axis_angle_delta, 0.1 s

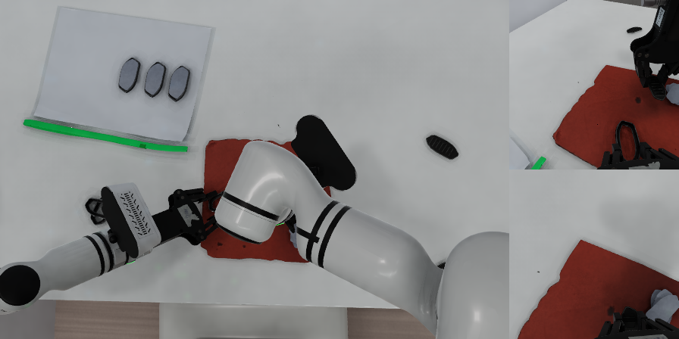R 297 -127 56, 0 0 -100, -83 -56 0, 21. L 291 -6 34, 34 -58 -74, -86 -51 0, 29. Camera 282 -191 843, 9 14 -99, 3 -99 -14

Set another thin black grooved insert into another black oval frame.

right position: 1.0 3.0 0.1; rotation: 0.32 0.02 -0.95 1.6; gripper: 1.6
left position: 0.4 -1.0 -0.8; rotation: -0.41 -0.49 -0.77 0.1; gripper: 1.9
